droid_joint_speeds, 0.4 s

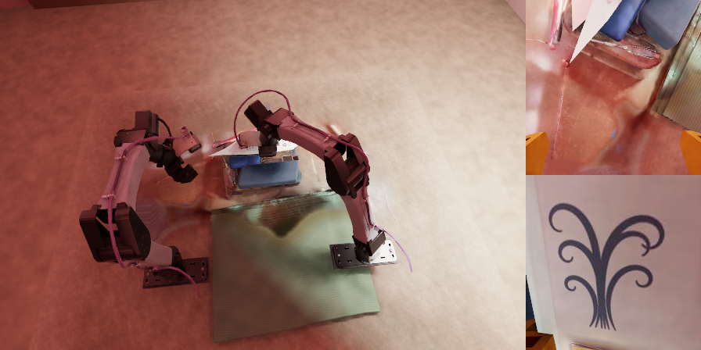R joints 38 126 106 -51 8 -56, 415 -20 83, 35 10 -93, 93 2 35, 55. L joints 0 86 74 -63 24 57, 311 241 170, 23 -41 -88, -87 -49 0, 91. Camera -161 27 948, 46 -3 -89, -9 -100 -2

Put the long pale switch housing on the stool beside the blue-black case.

[0.01, 0.00, -0.01, 0.01, 0.00, 0.01, 0.62, 0.00, 0.00, 0.00, 0.00, 0.00, 0.00, 0.01]
